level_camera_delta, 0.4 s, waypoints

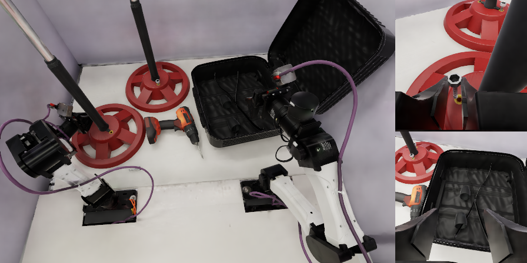R 180 539 425, -34 20 92, 94 0 35, 67. L -465 753 508, 42 7 90, 91 -2 -42, 18. Camera 870, -2 87 49, 100 2 0

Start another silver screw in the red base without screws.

R500500500500500500501 L507505497501500499482
